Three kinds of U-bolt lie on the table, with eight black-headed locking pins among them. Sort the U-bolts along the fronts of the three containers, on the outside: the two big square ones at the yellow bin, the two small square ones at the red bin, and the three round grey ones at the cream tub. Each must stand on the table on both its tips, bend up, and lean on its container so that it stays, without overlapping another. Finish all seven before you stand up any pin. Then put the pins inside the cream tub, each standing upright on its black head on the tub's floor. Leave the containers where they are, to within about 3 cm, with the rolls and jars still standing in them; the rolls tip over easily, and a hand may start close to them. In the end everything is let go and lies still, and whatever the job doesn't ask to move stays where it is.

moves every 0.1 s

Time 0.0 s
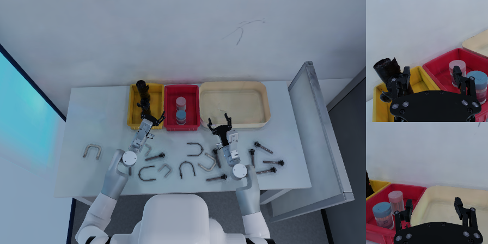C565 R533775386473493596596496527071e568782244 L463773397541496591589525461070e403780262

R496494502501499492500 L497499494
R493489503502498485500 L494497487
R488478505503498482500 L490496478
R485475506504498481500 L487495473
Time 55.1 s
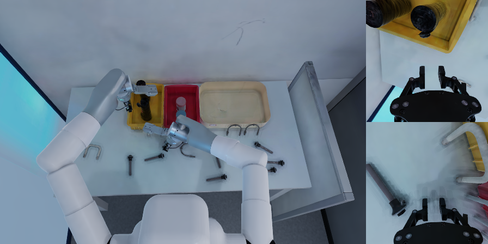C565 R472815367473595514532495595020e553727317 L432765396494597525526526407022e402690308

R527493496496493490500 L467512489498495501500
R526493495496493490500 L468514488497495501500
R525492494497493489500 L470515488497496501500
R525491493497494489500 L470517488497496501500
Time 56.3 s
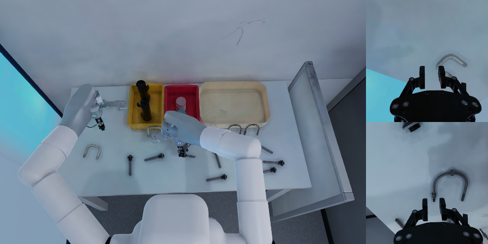C565 R497806354519598495519501598020e541705319 L397786381488599509542513410022e387697301

R504497503501500497500 L476523485496495500500
R502499503 L478520486496495501500
L476521486496495501500
L476522485496495501500
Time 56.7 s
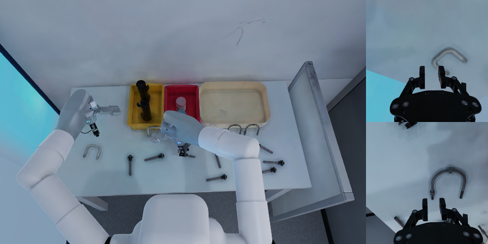C565 R497806354521598495519501598020e540704319 L389793376487599504547509412022e385701300

L479519487496496501500
Re496493499 L484516489496496501500
Re496493499 L487514490497496500500
R501499502 L488513491497497500500e497511499
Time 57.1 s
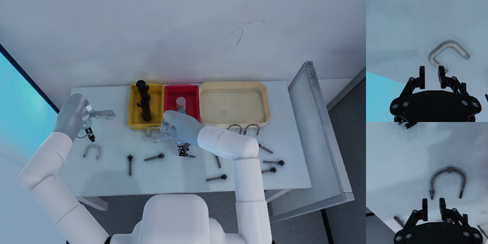C565 R497806354521598496519500598020e539702318 L382800371486599497553505415022e384704300

L489510493497498500500
L495506496
L496505497499498501500
L495506497498498501500
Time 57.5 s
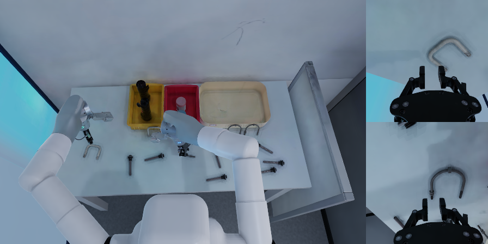C565 R497806354521598496519500598020e539702318 L379802369486599494555503416022e384707300

L495506497
L495506496498498500500
L495506496498498500500
L495506496498498500500
